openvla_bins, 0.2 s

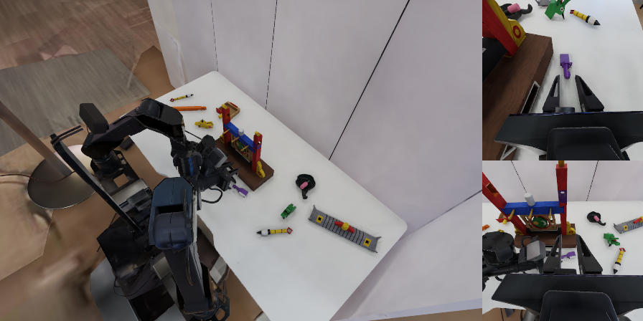R -26 23 845, 70 -30 65, 66 63 -42, 27. L -40 92 1006, 73 67 8, -56 67 -48, 31. Camera 900, 0 -57 -82

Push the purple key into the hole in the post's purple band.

128 128 128 128 128 128 74 132 131 128 127 128 126 83
